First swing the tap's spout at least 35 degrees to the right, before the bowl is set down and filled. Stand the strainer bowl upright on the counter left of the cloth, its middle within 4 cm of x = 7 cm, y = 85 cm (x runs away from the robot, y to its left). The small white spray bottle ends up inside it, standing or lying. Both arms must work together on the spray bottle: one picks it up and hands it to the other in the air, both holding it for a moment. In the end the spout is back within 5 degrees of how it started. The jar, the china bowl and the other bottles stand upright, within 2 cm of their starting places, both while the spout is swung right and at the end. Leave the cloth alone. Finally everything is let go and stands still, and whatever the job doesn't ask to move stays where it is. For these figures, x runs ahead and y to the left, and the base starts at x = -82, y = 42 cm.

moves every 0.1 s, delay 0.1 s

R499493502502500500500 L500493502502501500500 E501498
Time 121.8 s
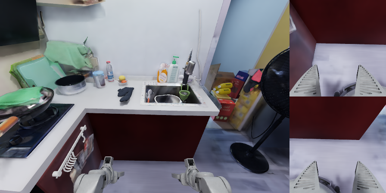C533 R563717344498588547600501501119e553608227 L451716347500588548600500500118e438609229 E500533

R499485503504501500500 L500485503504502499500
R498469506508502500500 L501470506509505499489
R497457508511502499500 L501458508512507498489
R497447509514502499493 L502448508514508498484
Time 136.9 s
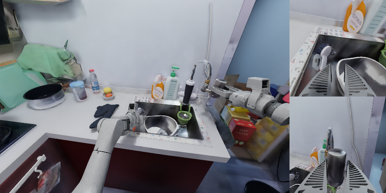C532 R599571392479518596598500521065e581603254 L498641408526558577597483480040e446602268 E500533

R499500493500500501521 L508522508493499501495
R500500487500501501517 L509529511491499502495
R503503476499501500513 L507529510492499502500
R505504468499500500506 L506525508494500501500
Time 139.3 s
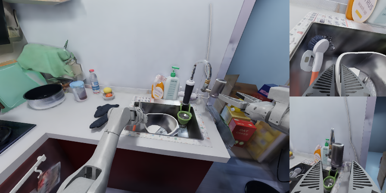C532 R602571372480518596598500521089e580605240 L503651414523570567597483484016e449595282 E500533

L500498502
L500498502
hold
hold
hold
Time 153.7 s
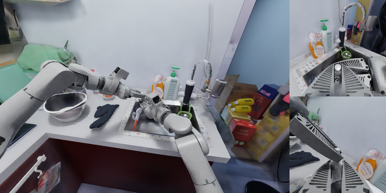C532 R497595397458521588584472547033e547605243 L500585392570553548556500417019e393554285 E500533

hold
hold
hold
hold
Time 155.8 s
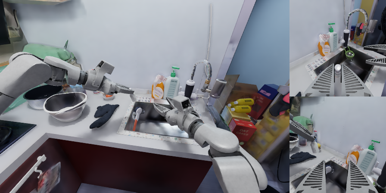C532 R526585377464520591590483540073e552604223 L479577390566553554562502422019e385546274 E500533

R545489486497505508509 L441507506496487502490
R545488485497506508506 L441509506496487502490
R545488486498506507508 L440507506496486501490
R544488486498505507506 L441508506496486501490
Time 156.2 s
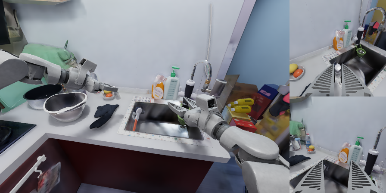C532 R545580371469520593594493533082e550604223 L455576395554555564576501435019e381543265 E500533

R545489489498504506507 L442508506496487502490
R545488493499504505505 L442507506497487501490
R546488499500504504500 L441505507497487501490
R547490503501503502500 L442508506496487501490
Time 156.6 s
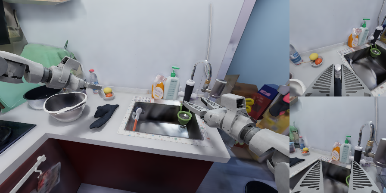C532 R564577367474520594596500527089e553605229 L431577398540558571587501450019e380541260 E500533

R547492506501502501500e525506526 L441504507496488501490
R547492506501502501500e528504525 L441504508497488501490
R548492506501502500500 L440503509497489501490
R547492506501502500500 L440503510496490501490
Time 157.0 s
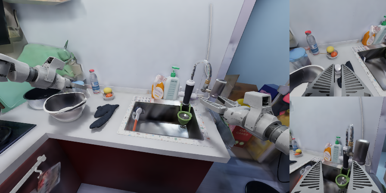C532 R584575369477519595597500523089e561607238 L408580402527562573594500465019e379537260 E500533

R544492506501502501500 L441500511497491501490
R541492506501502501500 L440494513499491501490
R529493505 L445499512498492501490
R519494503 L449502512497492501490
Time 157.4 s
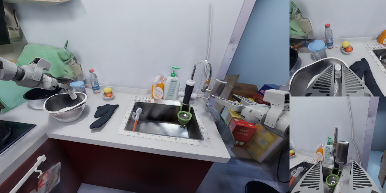C532 R600573370480519596598501520089e570606245 L385584406517567572597501476019e380533264 E500533

R509495502 L460509513497493501490e505501521
R504496501 L470517513497494500490e506506522
R500497500e502500495 L484533509495496499490
R500498500e502500494 L488537508495497499490
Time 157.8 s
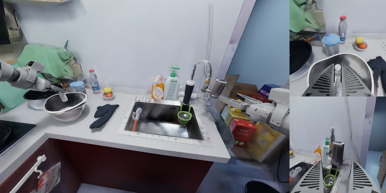C532 R602572371479518596598501521089e572606246 L370594409509572568599502485019e382533272 E500533

R502500500 L493536507497499500490
R502500500 L497534505498499500490
L499532502
L501531500
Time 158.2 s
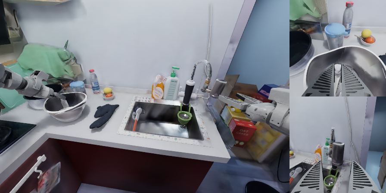C532 R602572371479518596598501521089e573606246 L368607411508575566599501487019e384537276 E500533

L501523500
L502517500
L502510500
L502507500
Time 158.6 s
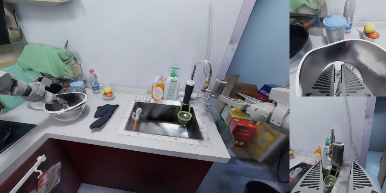C532 R603572371479518596598501521089e573606246 L367614411507575566599502487019e384539277 E500533

L502503500
L502502500
L502502500
L502502500
L502502500
L502502499
L502502499
L502502499
R499500503500501500500 L502502499
R499500507 L502502499
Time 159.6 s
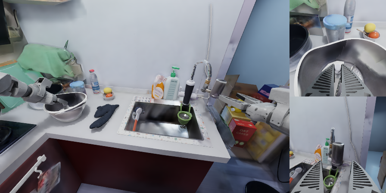C532 R603572371480518596598501520089e573606246 L367614412508575566599502487019e384540277 E500533

R495500516 L502501499500500499514
R496499523 L502501499500500499509
R495498529501501499494 L501498496500500500520
R494498533501501499494 L500492495500500500514
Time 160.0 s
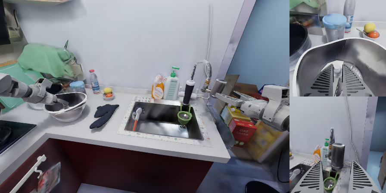C532 R601572379481518596598501520087e573606250 L368614411508574566599501486032e384539276 E500533

R494497531501500499494 L497486488499500500513
R496496528 L497480485500500500507
R498496520 L497474480501500500500
R498496514 L497474476501500500500
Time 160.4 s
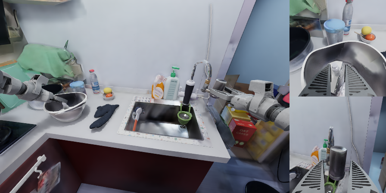C532 R599572389480518596598500520081e573605256 L368605407509573567599501486043e382537269 E500533

R499497508501501500481 L498474472503500500500
R499498504501501500481 L499474471504500500500e493500461
R495499500500501500492 L500480467504500500500e495509459
R491499498500502500500 L505487464504500499500
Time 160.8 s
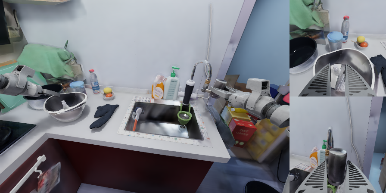C532 R598571391482517597598500519061e570605257 L367586398509565575599501487043e379536256 E500533

R481500496500505500500 L507494466502501499500
R473502494499508500500 L507498470502501498500
R465502493499509501500 L504496479
R465501493500510501500 L504500485501500499500
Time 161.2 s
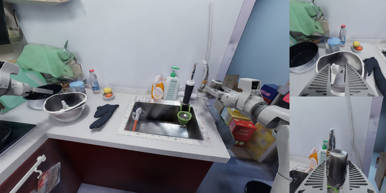C532 R589571390492518598600499508061e560605253 L369579388511560579599500486043e378541244 E500533

R463501496500510501500 L502500493
R464502498500511501500 L501503497
R464502501500511501500 L499502499
R466501503500510501500 L499502499
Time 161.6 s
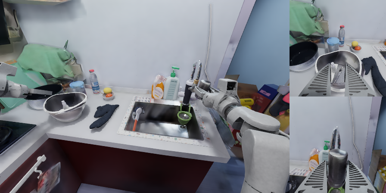C532 R574571390507517598600499493061e544604245 L369579386511560580599500486043e378543241 E500533

R469501506499509501500e474491492 L499502499
R472501508499509500500 Le499493498
R480500507500506500500 Le499492498
R486498505501504500500
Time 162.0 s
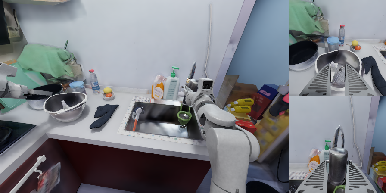C532 R563572392518518597598500482061e535601242 L369580386511560579599500486043e378542241 E500533

R495498502501502500524 L500498501
R497499501500501500524e503501502 L500498501
R500499500500500500513e504502503 L500498501
R499498500
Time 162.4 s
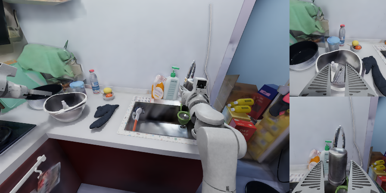C532 R562572393520518596598500480084e533600241 L369579386511560579599500486043e378542241 E500533

R499497500
R501498500
hold
R500499494
R498499487
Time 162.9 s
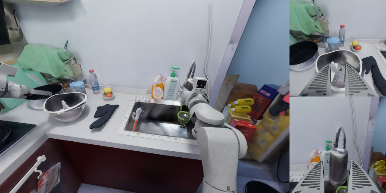C532 R562571392520517597598500480084e534600239 L369579386511560579599500486043e378541241 E500533

R494502473
R494503462e511503463
R495505457e514501456
R492506457
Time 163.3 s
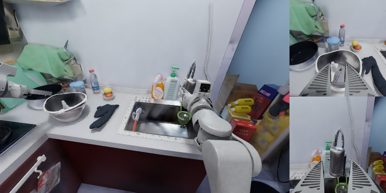C532 R560570379520516597598500480084e536600229 L369579386511560579599500486043e378541241 E500533

R493506467
R497505477
R498503488
R499502496
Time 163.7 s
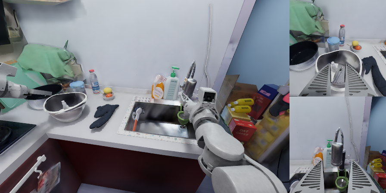C532 R558571370519517597598500480084e538599218 L369579386511560579599500486043e378541241 E500533

hold
hold
hold
hold
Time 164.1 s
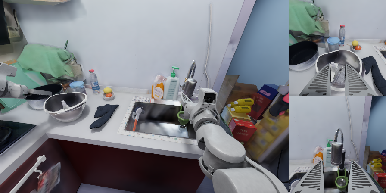C532 R558571370519517597598500480084e539599217 L369579386511560579599500486043e378541241 E500533

hold
hold
hold
hold
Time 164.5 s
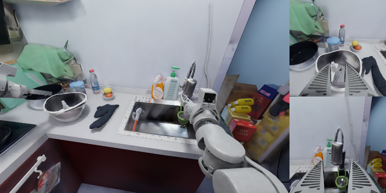C532 R558572370519517597598500480084e539599217 L369579386511560579599500486043e378541241 E500533

hold
hold
hold
hold
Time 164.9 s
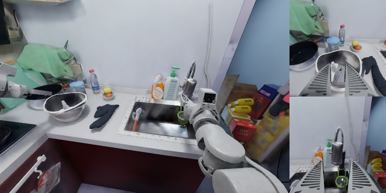C532 R558572370519517597598500480084e539599216 L369579386511560579599500486043e378541241 E500533

done
